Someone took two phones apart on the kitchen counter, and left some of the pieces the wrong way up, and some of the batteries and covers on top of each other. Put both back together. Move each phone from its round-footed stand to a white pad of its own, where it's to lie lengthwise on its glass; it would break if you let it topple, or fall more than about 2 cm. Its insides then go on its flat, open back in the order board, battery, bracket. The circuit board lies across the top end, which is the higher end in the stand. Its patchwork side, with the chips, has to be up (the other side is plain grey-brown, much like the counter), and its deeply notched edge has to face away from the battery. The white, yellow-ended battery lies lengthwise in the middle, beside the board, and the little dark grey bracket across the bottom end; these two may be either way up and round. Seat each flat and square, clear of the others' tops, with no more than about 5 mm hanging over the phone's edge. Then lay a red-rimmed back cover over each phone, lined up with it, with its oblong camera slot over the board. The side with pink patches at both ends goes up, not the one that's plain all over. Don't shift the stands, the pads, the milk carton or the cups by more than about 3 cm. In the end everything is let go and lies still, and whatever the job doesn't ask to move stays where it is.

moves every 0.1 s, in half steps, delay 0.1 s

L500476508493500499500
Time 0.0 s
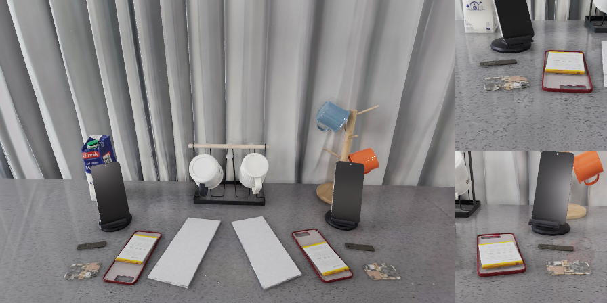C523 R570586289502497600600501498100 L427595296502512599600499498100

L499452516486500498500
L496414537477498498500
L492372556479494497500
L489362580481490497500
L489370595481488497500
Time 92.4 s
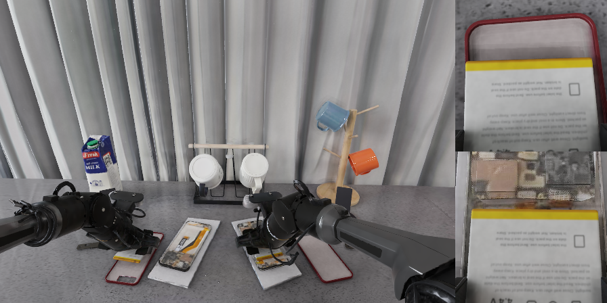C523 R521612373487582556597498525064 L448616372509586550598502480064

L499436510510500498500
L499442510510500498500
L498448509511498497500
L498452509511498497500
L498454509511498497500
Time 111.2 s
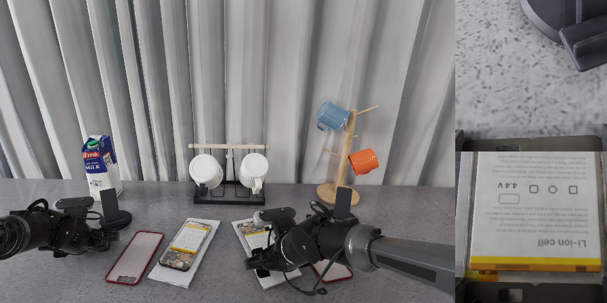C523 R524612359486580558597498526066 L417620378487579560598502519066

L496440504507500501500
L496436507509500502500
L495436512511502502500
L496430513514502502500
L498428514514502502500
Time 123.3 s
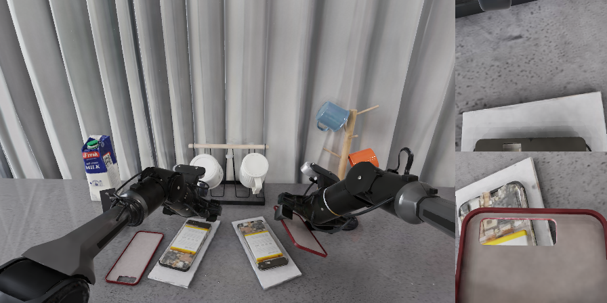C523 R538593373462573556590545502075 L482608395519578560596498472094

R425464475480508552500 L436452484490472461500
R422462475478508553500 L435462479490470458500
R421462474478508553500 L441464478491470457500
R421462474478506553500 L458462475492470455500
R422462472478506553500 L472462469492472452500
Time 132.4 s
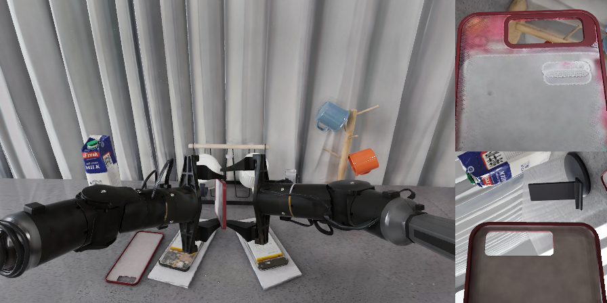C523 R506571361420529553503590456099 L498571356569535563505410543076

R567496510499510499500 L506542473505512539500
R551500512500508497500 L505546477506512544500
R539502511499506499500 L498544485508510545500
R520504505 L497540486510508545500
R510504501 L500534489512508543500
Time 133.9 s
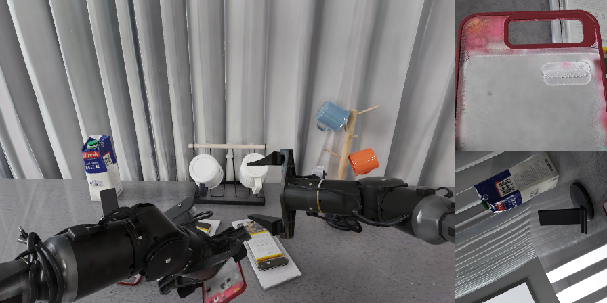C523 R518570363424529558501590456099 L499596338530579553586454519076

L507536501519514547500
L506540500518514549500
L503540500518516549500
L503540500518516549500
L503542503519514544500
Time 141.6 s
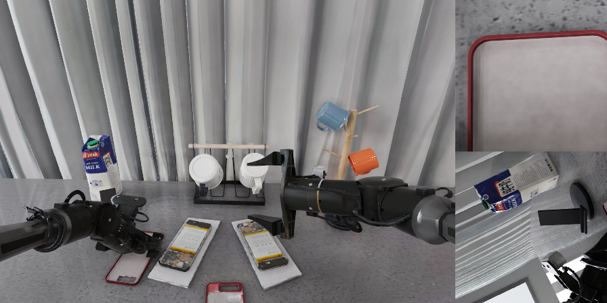C523 R518570363424529558501590456099 L447621376506584554598504483097

L508444529522500493500
L505452521518500495500
L503464514511500497500
L502478507506500500500
L500490503
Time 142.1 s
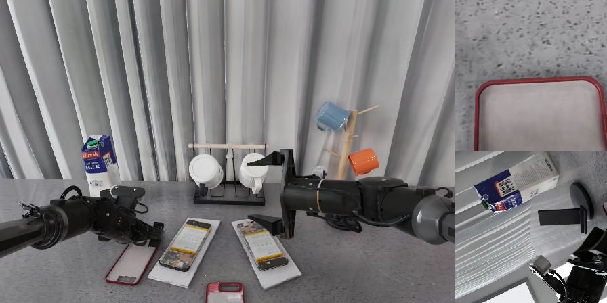C523 R518570363424529558501590456099 L449614380509578562599502483097

hold
hold
hold
R494510492501498490500 L503510494500500500495
R489522485502496480500 L507520490500498500495
R483532477506494467500 L508528488
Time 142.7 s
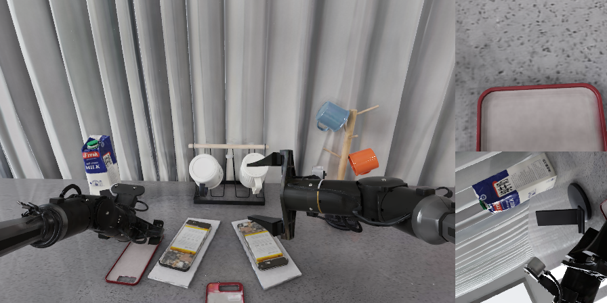C523 R518571363424531558503590456099 L448614381509578562599502483095

R480536471508494459500 L511532485
R482536470509494454500 L512534490
R486536471511494453500 L508536494
R489538474512494451500 L507536498
R492540476514496453500 L506540497
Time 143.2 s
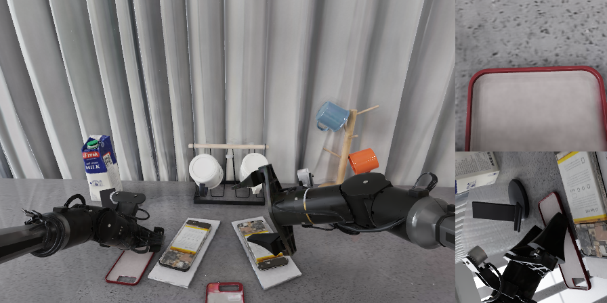C523 R513577355430549552532586461099 L449617379508577563599502485093

R492540479515498451500 L506538497
R492538482515498451500 L505532494
R494530486519498452500 L505526494
R495524490523498454500 L507522495
R493522493525496455500 L507522495
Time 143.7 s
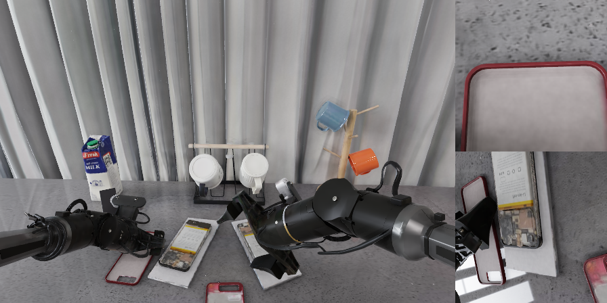C523 R508586347446569548563572469099 L449620379508577564599502485093

R490522493525494455500 L507522495
R488522495526494454500 L504520496497500500477
R487524493526492454500 L501514496497500500477
R486524495526492454500 L501516496496500499488
R484522496528490455500 L501514496494500500495
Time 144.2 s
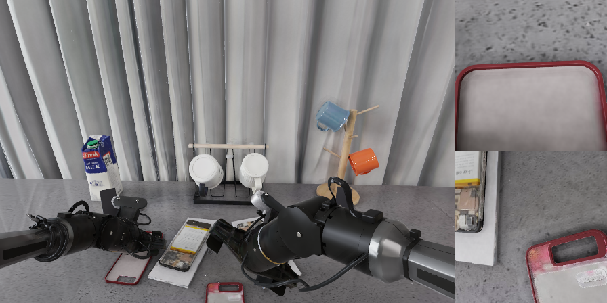C523 R505592340467580551585549479099 L449620379508576564599502485076

R480524498528488455500 L501514496496500502495
R479526497528486455500 L500512494494500500495
R477528495526484454500 L500512494496500499505
R477528492525482452500 L501512496
R477528495525484455500 L498490496
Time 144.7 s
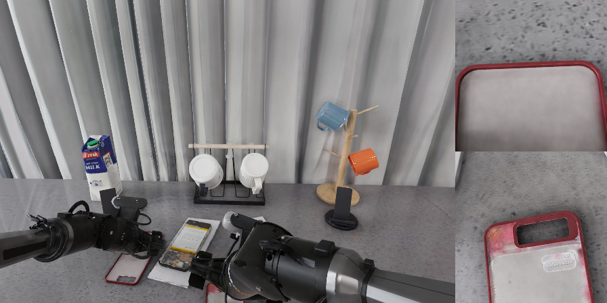C523 R502599334489582556597521487099 L450620379508576564599502484076

R479522500525484461500 L498472496
R483510509524488473500 L498470496
R485506513522488482500 L497460497
R488508516519490488500 L499450499
R489512515516490488500 L499444501
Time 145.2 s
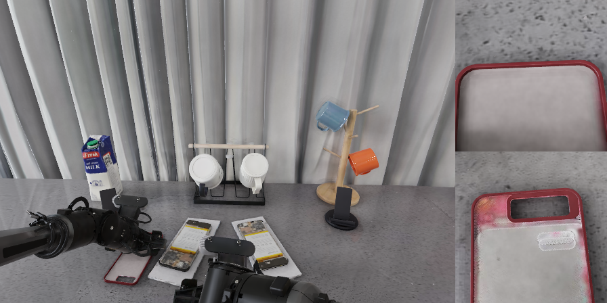C523 R499605330502579561600503493099 L450620378508579561599502484076

R489512515515488489500 L500440503506498500500
R489508515515488489500 L499436507510500498500
R488502516515488492500 L500436508513500498500
R487502518515488492500 L499434510514500499500
R488506516514488494500 L498430511514500499500
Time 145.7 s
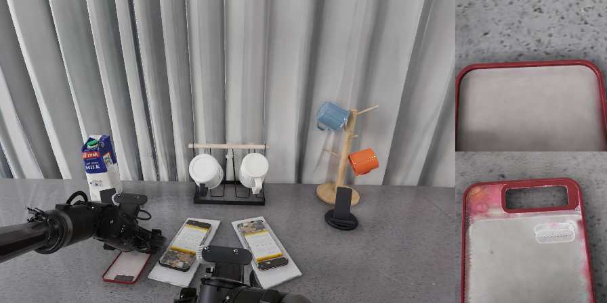C523 R499608330505578562600500492099 L450618377508581558599502485076

R486508515514488494500 L498428511514500499500
R486504515514488494500 L500434511513500498500
R485498516513486495500 L499440510513500498500
R487496518513486495500 L499446510513500498500
R487494518513486495500 L499448510514500499500
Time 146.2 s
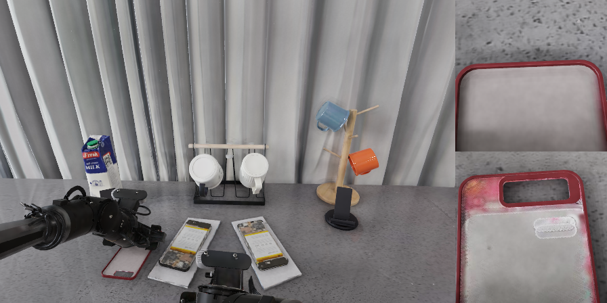C523 R498610329505578562600500492099 L450616377508581558599502485076

R489494517513488495500 L498446511514500499500
R489494517514488494500 L498448511514500499500
R491494516513490495500 L499456510511500500500
R493494513510492495500 L499472507508500500500
R496494507506494497500 L497486506
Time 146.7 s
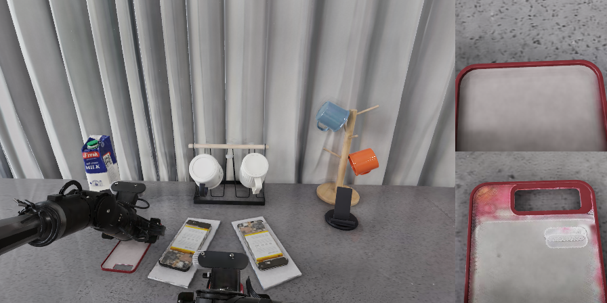C523 R497610331503576565600499496099 L450610378508579561599502485076

R499496504 L499496504
hold
hold
hold
hold
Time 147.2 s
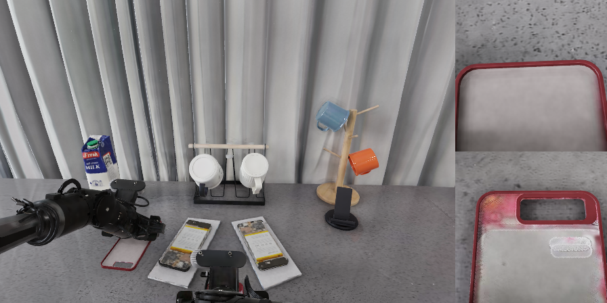C523 R497610331503575567600498498099 L450609378508578562599502485076

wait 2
R505508491500496500493
R508516483501494499494
R505522486
R498518493
R497516500
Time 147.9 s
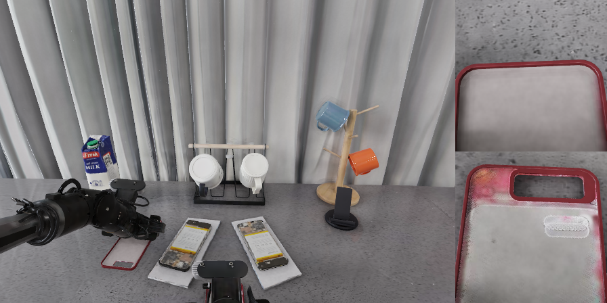C523 R498613329502575567600496501094 L450609379508577563599502485076

R499518501
R500514500
R501510499
R503510497
R503510497
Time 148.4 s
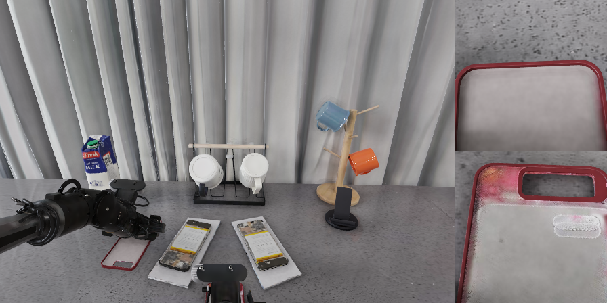C523 R497614329500573568600498502094 L450609379508577563599502485076

R503510497
R504510498
R503510497497502500476
R503508497497502500476
R503508497497502500489
R503508497497502500495
